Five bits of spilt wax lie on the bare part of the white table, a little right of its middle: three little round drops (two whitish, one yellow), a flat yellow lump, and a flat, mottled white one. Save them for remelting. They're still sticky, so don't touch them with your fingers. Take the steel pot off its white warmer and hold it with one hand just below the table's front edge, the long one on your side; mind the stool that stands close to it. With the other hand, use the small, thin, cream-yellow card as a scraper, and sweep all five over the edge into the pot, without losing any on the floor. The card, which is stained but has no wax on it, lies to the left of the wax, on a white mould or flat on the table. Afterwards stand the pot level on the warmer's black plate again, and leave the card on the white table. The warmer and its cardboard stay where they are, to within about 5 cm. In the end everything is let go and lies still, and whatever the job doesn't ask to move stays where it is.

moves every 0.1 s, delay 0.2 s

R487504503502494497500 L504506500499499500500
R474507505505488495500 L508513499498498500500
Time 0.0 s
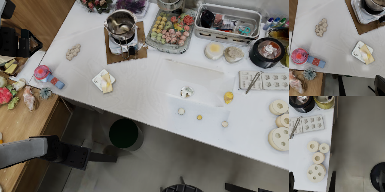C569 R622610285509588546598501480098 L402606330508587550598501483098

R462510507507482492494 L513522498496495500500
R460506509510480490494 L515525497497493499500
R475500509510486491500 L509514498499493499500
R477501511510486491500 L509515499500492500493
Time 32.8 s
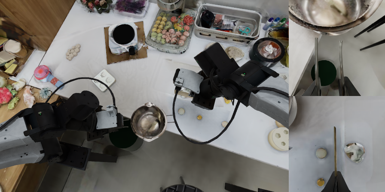C569 R520655305461591517530496595001 L457664282551586506513499401027

L537493472500529489490
L539497476500526487490
L534507484500518486490
L529517489500512486490
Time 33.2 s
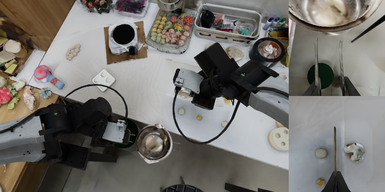C569 R520655305461591517530496595001 L462669272547587488482495402027

L523518491500507487490
L522520493500506488490
L526520495500505487490
L527516497500504486490
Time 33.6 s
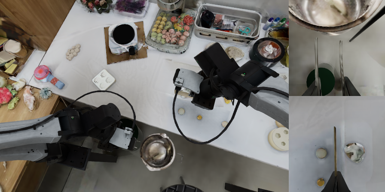C569 R520655305461591517530496595001 L465679270546587483474495404027

R499510500 L526519497500504487490
R497520500 L527520497500504486490
R497526499 L528517498500504486490
R497538496 L528514499500502486490
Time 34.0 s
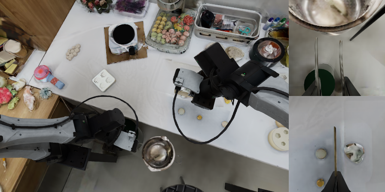C569 R520655305461590517530496595001 L465691269546587483473495404027

R495543496 L530508501501500485490
R495544497 L531504502501498485490
R495543497 L530497505501492487490
R496539496 L531490508501488488490
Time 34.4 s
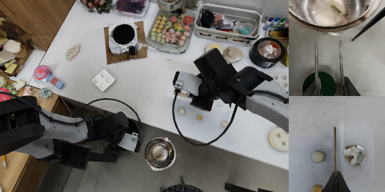C569 R519661306460590519531494595001 L466703269547587483473496404027

R496535495 L530485510501485489490
R497529494 L525487507500488491490
R498528493497500499500 L521489506499490492490
R499528492497500498500 L520489504499491493490
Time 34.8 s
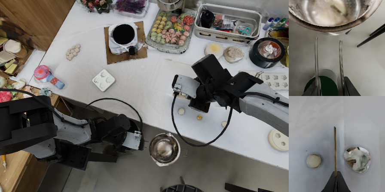C569 R518667307459589520531493595001 L470704272552585490483499401027

R499530491496500498500 L521490504499492493490
R499530491496500497500 L521489504500492493490
R499530491496500497500 L523489505500492492490
R500529490495500497500 L524487505500492492490
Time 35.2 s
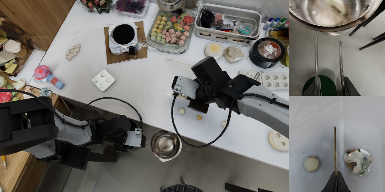C569 R518670307459589521531492595001 L471704273552585495492499400027

R501526490495500497500 L524487503500495491490
R501524490495500497500 L523487502500497491490
R501522490495500498500 L521487501500499491490
R501522490495500497500 L520487500500499492490
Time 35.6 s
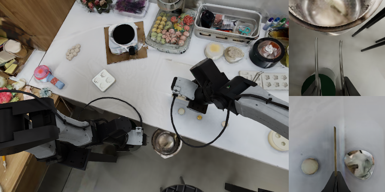C569 R518672307459589521531492595001 L471704274552585499499499400027

R502522489495500497500 L520487500500500492490
R502522489495500497500 L519488500500500493490
R502519490495500497500 L514491500500500494490
R500512494497500499500 L507494499500500496490
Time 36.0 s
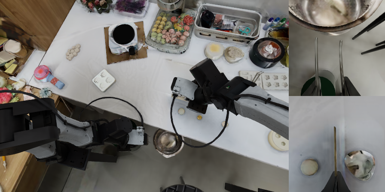C569 R518674307459589520531493595001 L474703275555584500500499400027

R499503498 L502497499
hold
L498500499
L498500499
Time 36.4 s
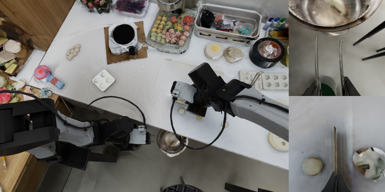C569 R518677305460590518531495595001 L477701275558581500501500400027

R500500498 L498500499
R501501498 L498500499
R501500498 L498500499
R501500498
R501500498
R501500498
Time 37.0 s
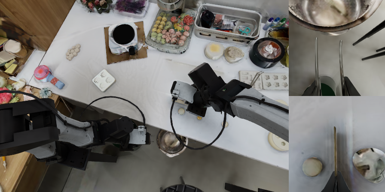C569 R518677305460590518531495595001 L477701275558581500500500400027

R501500498
R501500498
R501500498
R501500498
R501500498
R501500498
R501500498
R499498492
R497496485
R493495476
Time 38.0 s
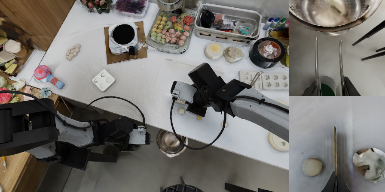C569 R518677305460590518531495595001 L477701275559581500500500400027

R489495471
R488496471
R489496474
R489495476502503500500
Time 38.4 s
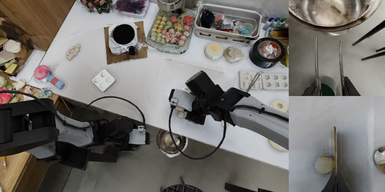C569 R516678298460590515529497596001 L477701275559581500500500400027

R488495476503503500500
R487495476503503501500
R487495477503503501500
R488495478503504501500
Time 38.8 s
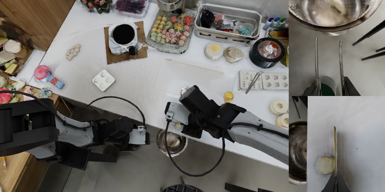C569 R513678286461591514528497596001 L477701275558581500500500400027

R488495480503504501500
R491484488503504502500
R494473497503503502500
R506465518505504503500
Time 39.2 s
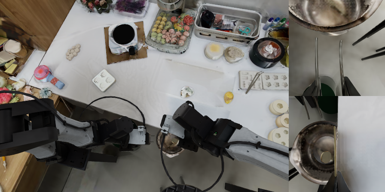C569 R510678275463592513528497596001 L476701275558581500500500400027

R514462532506504505500
R514466537507503505500
R518473541507501505500 L507500497
R518478540506499505500 L513500494
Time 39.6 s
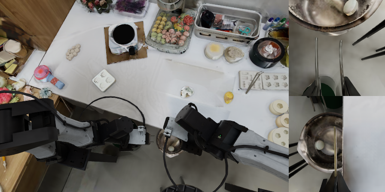C569 R513675273465593512529499596001 L476701275558581500500500400027

R520479540506498505500 L518500493
R522479543507498506500 L527501493
R521479543508496506500 L530503493
R519479542508496506500 L531505492500497502490
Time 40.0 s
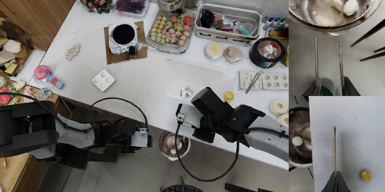C569 R524674284466593512534500594001 L480700272559581498498499400027

R517482539508496505500 L528505492500497502490
R513486535508496504500 L525505494501497502490
R509489529507496504500 L518506497501497502490
R503497522506496503500 L511506500501497502490
